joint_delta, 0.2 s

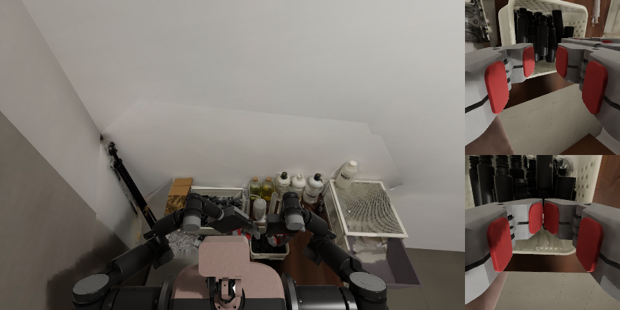R joints -44 98 -146 111 49 -134 -94, 325 -225 92, 0 0 -100, 0 -100 0, 12. L joints -138 -115 151 -91 -42 94 -89, 326 -106 172, 1 -56 -83, -2 -83 56, 34. Camera -126 -27 1223, 69 2 -73, 0 -100 -2

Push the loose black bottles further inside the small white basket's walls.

R517495510453484528461499 L500500500500500500500506
